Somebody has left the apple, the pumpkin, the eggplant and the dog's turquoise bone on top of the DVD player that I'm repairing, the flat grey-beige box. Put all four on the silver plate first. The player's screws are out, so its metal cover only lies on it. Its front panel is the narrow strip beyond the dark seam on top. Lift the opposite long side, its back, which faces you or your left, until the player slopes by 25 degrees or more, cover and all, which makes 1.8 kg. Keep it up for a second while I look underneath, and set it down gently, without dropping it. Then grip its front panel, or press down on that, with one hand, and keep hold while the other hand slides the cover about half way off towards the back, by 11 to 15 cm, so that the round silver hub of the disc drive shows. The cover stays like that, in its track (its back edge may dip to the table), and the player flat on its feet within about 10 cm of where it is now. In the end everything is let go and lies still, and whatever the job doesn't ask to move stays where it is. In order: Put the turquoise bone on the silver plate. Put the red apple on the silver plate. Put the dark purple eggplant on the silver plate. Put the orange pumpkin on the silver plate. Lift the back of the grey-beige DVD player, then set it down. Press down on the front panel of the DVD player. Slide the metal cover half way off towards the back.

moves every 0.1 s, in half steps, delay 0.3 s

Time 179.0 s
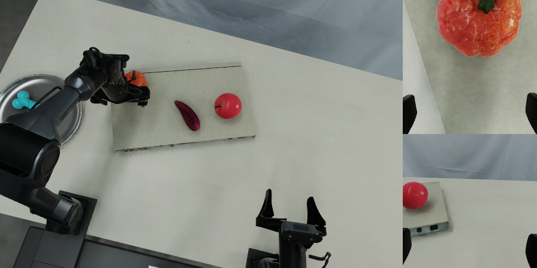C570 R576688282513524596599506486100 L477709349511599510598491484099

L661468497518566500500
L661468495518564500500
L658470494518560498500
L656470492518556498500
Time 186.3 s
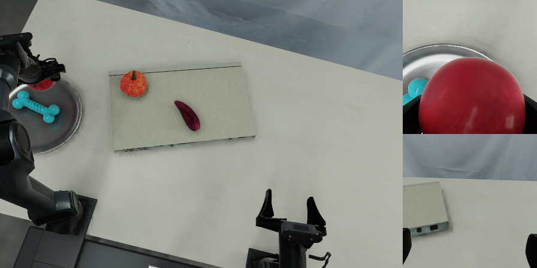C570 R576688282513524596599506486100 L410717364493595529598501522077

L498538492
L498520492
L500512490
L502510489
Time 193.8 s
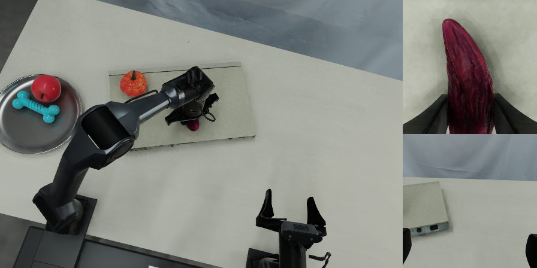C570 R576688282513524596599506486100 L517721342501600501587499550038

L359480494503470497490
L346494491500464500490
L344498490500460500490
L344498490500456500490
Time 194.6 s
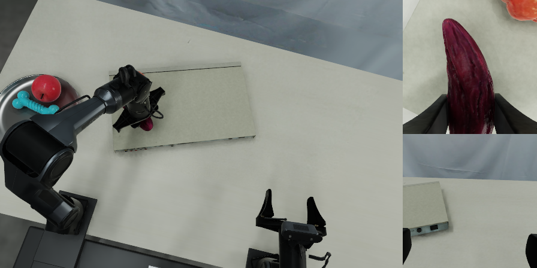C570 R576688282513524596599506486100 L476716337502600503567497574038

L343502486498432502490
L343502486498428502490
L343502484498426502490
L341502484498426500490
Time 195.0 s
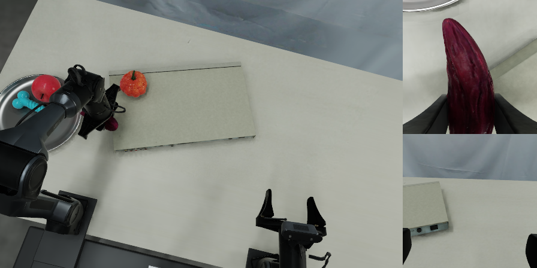C570 R576688282513524596599506486100 L451717335501600501538499592038

L340504482498424500490
L354524481498432500490
L366546485498440500490
L413568495498462502490
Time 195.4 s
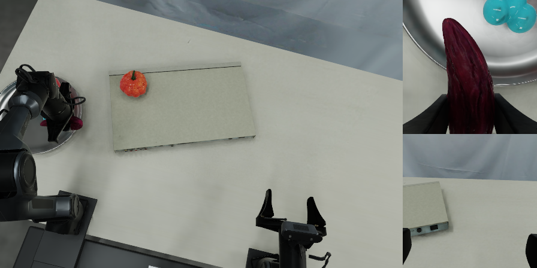C570 R576688282513524596599506486100 L422718332501600499492501600038

L453580502500480502490
L482572502500492502490
L491558498
L495532497
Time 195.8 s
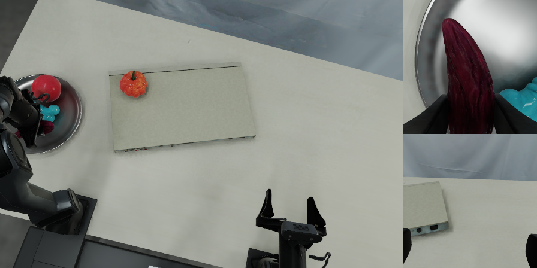C570 R576688282513524596599506486100 L409727331501600499472501596038

L495516495
L497506495
L496504493
L498504490
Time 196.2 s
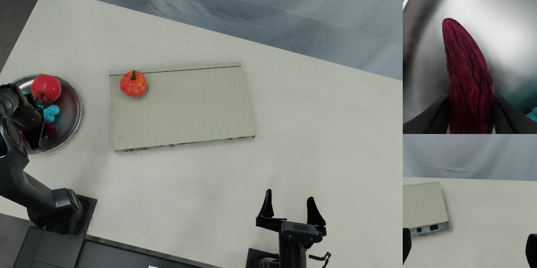C570 R576688282513524596599506486100 L409733332500600500472500596038

L498504490
L498504492
L497502497
hold
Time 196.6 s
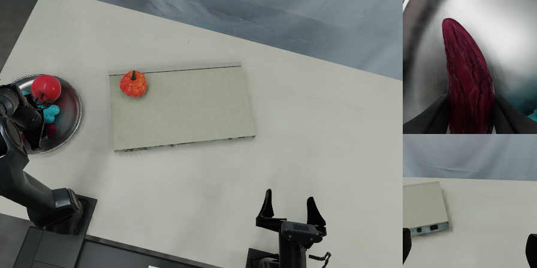C570 R576688282513524596599506486100 L409734331500600499471501596038

hold
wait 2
L500502500500500500515
L500502500500500500515
L500502500500500500512
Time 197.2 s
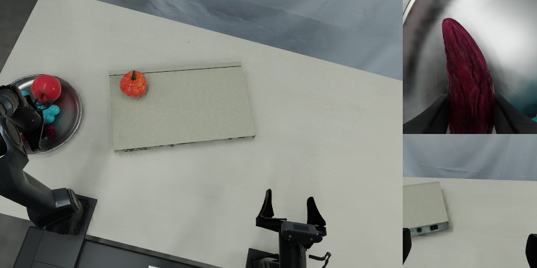C570 R576688282513524596599506486100 L408734331500600499470501596038

hold
hold
hold
hold
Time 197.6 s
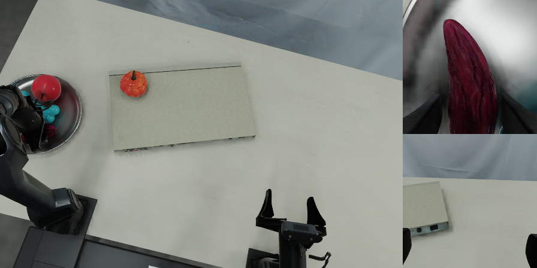C570 R576688282513524596599506486100 L408734331500600498470502596052

L502476502
L502452502
L519426512502524502500
L538410522504546501500
L559424534507570503500
L572442539507584503500
L579456542507588503500
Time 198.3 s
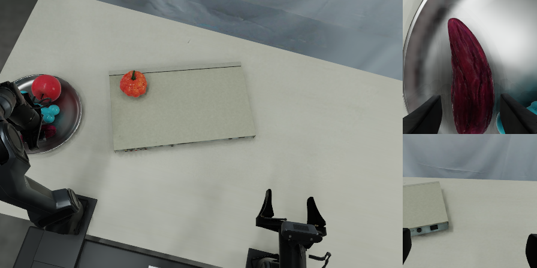C570 R576688282513524596599506486100 L410726332500600499478501598052

L579458544507590503500
L582458545509590502500
L584458545509592502500
L586458546509592504500
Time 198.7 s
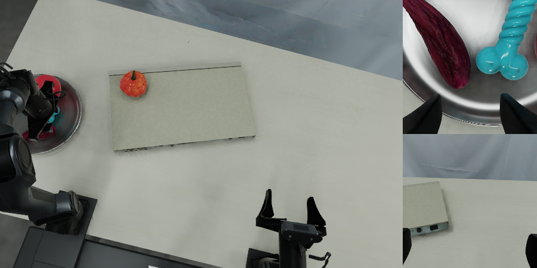C570 R576688282513524596599506486100 L422720338499600502524498597052

L588458546509592502500
L590458546509590502500
L590460546509590502500
L594462545509590504500
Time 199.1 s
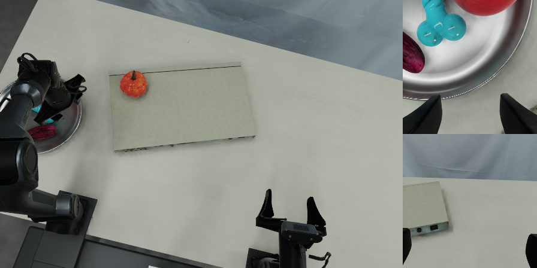C570 R576688282513524596599506486100 L434714345499600507568496573052

L596464544507592505500
L598462546507592505500
L600462545507592505500
L602462545509590504500
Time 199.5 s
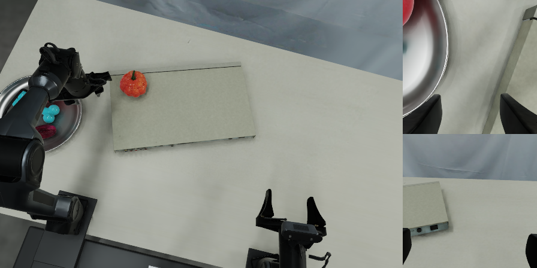C570 R576688282513524596599506486100 L448709353501599513595495532052

L602460545510590506500
L593464539509578504500
L583468533509568504500
L555478518504544501500
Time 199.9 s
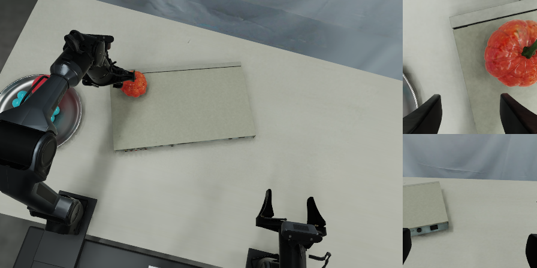C570 R576688282513524596599506486100 L463704361504599516598499482052

L532486507502524500500
L516492498500510498500
L512492497
L512492497
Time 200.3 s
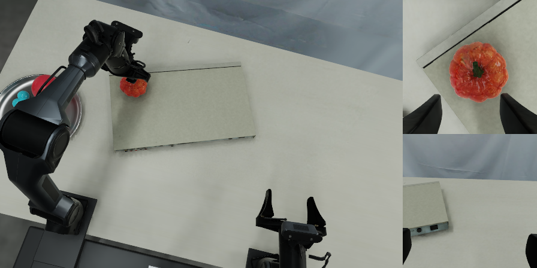C570 R576688282513524596599506486100 L471701365506598517590502456052

L512492497
L512494497
L508496500
L504498499
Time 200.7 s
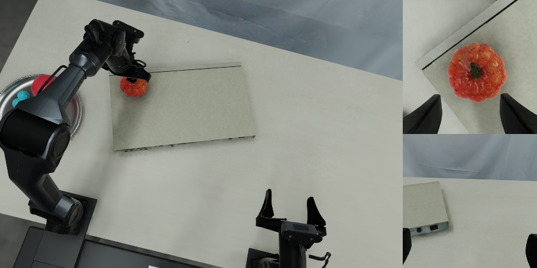C570 R576688282513524596599506486100 L472700365507598517589502455052

hold
hold
hold
L502514502498500500540
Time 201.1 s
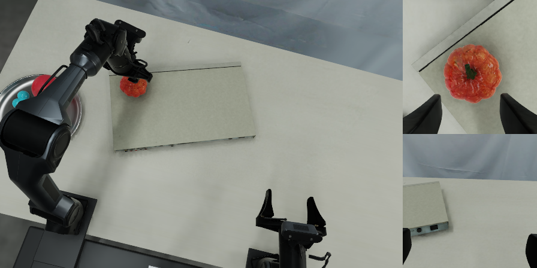C570 R576688282513524596599506486100 L473700365508598517589501454052

L503528503497500503540
L506548507493500504533
L506562509493500504513
L507576511493500504500
L505584511493500504500
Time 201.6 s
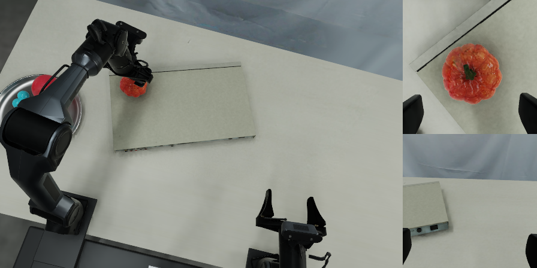C570 R576688282513524596599506486100 L473703365507599514589501454095

L502574508
L501562506
L501536504
L501518504
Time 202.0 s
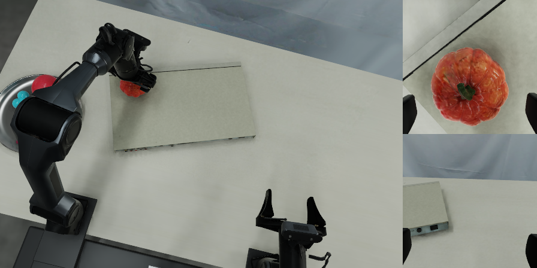C570 R576688282513524596599506486100 L474716366504600508589500453099

L500508502
L498506500
L498506500
L498506500
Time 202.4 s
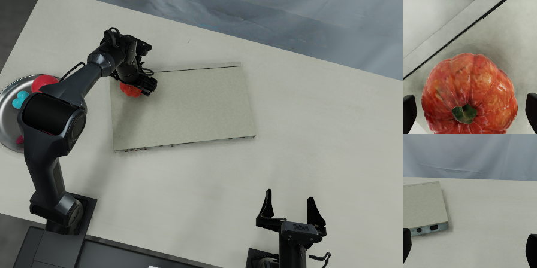C570 R576688282513524596599506486100 L474719367504600508589500453099

L498504500
hold
hold
hold
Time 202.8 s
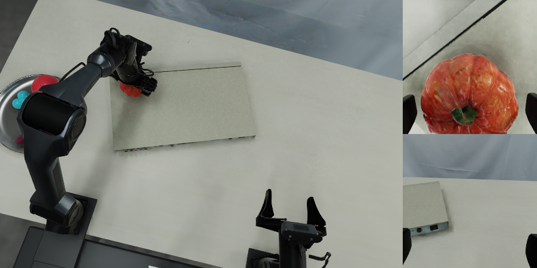C570 R576688282513524596599506486100 L474719367505600509589500453099

hold
L500500500500500500460
L500500500500500500460
L500500500500500500470
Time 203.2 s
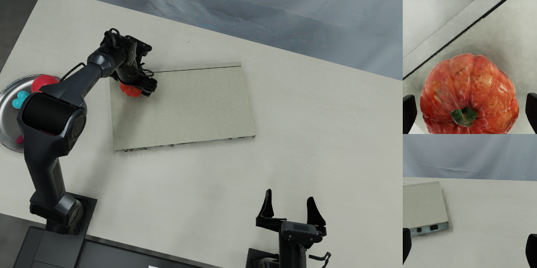C570 R576688282513524596599506486100 L474720367505599509589500453099

L500500500500500500476
L500500500500500500476
L500500500500500500477
L498476500
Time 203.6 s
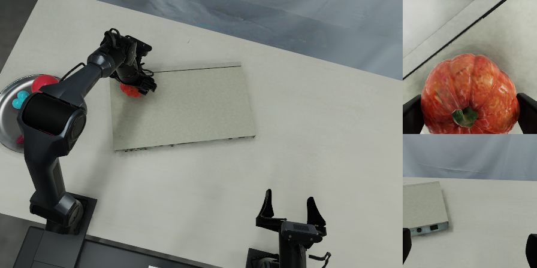C570 R576688282513524596599506486100 L474720367505599509589500453079

L496452501502498500490
L465422489504492499490
L434400480506484499490
L388426465506472499490
L354466452500462500490
L338500442496454501490
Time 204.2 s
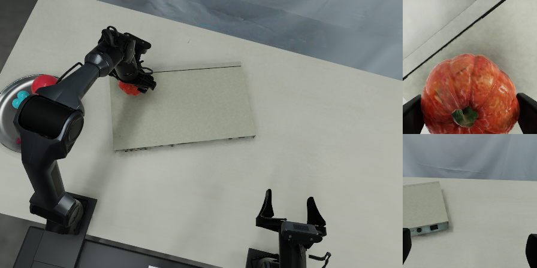C570 R576688282513524596599506486100 L472711366505599511589500455079

L338508446498452500490
L339506450502448500490
L340506452502446502490
L340506452502442502490
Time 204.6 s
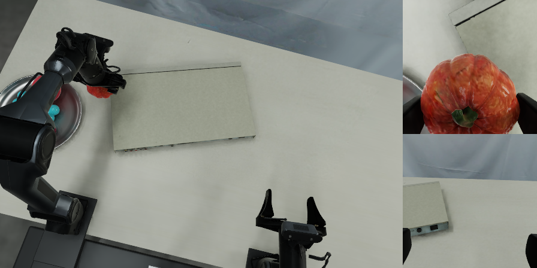C570 R576688282513524596599506486100 L447709357503600510598500478079

L339508450502440502490
L339508450502440502490
L339508448502440502490
L346522450500444502490
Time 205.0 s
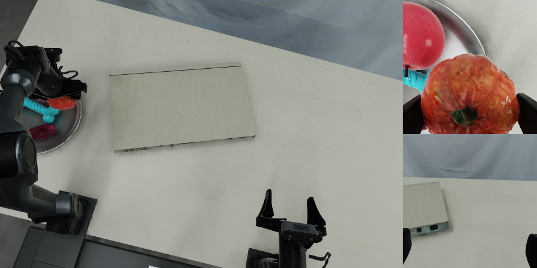C570 R576688282513524596599506486100 L421711348500600509599499511079

L352540451500446502490
L401570469498464502490
L446588485500482502490
L479580497
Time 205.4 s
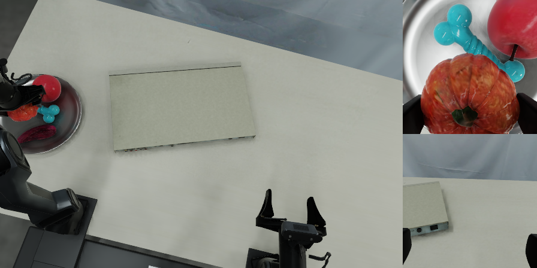C570 R576688282513524596599506486100 L394716339496600509589499546079

L491564498
L494532501
L494514501
L496504499
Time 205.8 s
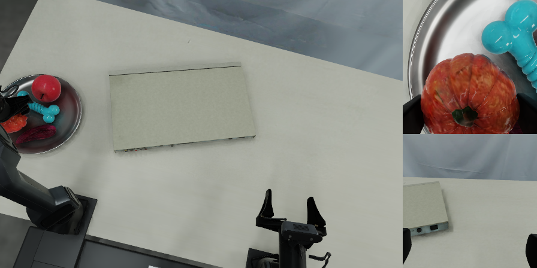C570 R576688282513524596599506486100 L390728337496600508587500550079

L496502499
L495502497
L497502497
L497502497
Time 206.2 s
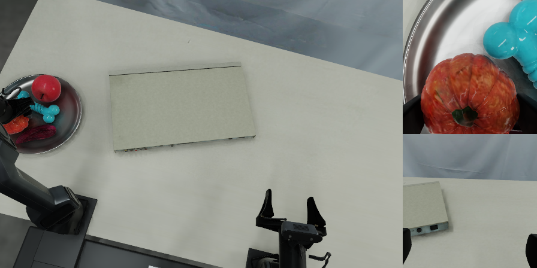C570 R576688282513524596599506486100 L390729338495599509587500550079

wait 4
L500500500500500500515
L500500500500500500515
L500500500500500500511
hold
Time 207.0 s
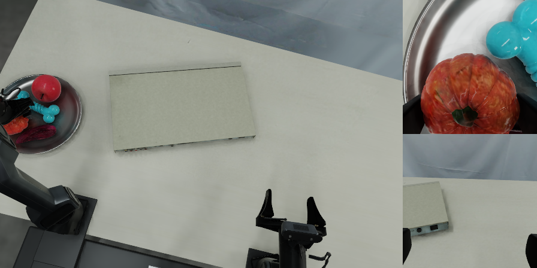C570 R576688282513524596599506486100 L389730337495600509586500550081

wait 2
R484486518500494516500 L502474500
R465472536499486533500 L502450500
R435454566498478554500 L528414508500506500500
R415442588497474568500 L553386519502510502500
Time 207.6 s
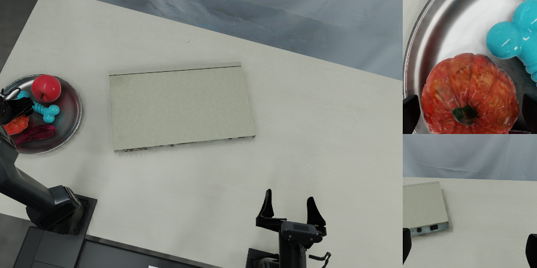C570 R576688283512525596599507486100 L389730338495600509586500551092

R399452600492478574500 L597408540504520501500
R391468602488482576500 L631440555506526501500
R393490598483494580500 L651470563508530498500
R396506593479502582500 L654484566510530498500
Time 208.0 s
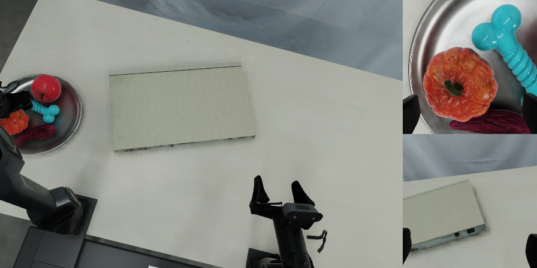C570 R563683295488531594593538499100 L396716340495599510589500546092

R392530587475508581500 L656490564510528498500
R388546584472512578500 L656494568510526498500
R387568574472518570500 L657494572511522495500
R393586565472526566500 L656496576511520493500
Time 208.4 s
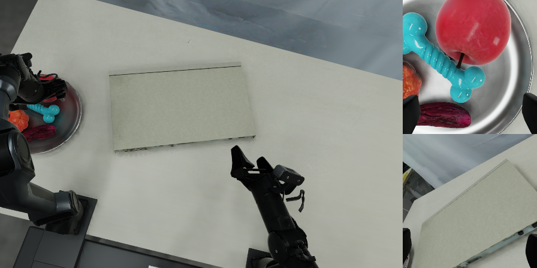C570 R543686311472537589563577488100 L424714351498599514596498527092

R402600548476530557500 L658494576511518493500
R410608538478532550500 L658496576508516492500
R429602522484528538500 L662496573508510492500
R443592513490526531500 L661496571508508490500
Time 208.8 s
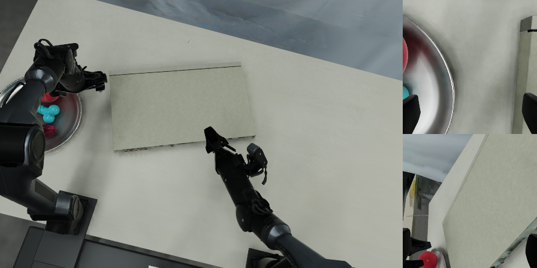C570 R528700320469542585535588469100 L445715361502599517599495515092

R466554505496518517500 L661494569506504489500
R484522503500510510500 L660496565504502489500
R495500505503504503500 L659496561502498489500
R499496504 L661496559502496489500
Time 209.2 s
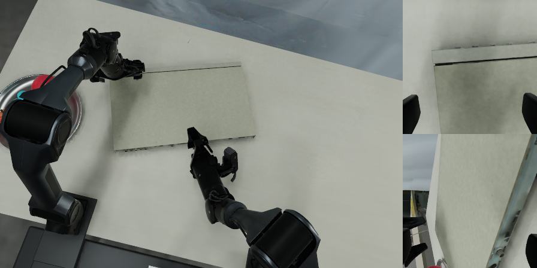C570 R517717322474545585515589457100 L471716374507597522599491508092

R497498503 L644496550500496490500
L624494542500496492500
L576494520499496494500
L538492504
